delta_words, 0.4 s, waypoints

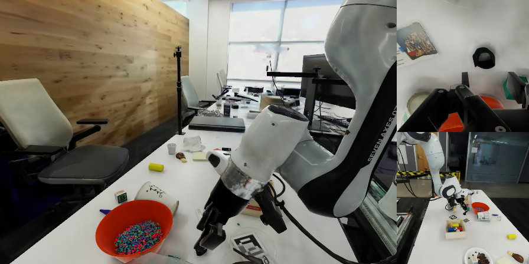R 10 383 348, -43 90 6, -9 2 -100, 52. Camera 430, 0 33 94, 100 -1 0

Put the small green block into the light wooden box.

R left 7 up 39 near 16 tipaway 6 ccw 30 tipright 7 close 8
